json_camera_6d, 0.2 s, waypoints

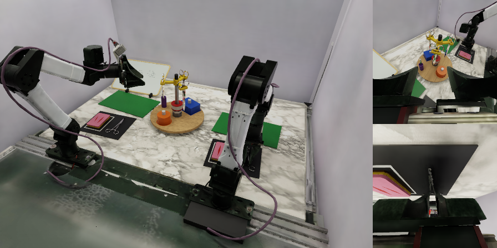R 236 135 916, -8 90 42, 95 19 -25, 17. L -196 -198 1023, 97 -9 24, 25 50 -83, 87. Camera 673, 0 -80 -59
{"right": {"position": [0.236, 0.135, 0.916], "rotation": [0.303, -0.381, 0.873, 0.950, 0.194, -0.245], "gripper": 0.017}, "left": {"position": [-0.196, -0.198, 1.023], "rotation": [0.047, -0.863, -0.504, 0.250, 0.498, -0.830], "gripper": 0.087}}

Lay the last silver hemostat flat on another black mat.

{"right": {"position": [0.239, 0.135, 0.929], "rotation": [0.308, -0.408, 0.860, 0.949, 0.193, -0.249], "gripper": 0.000}, "left": {"position": [-0.196, -0.197, 1.023], "rotation": [0.052, -0.864, -0.501, 0.255, 0.497, -0.830], "gripper": 0.087}}
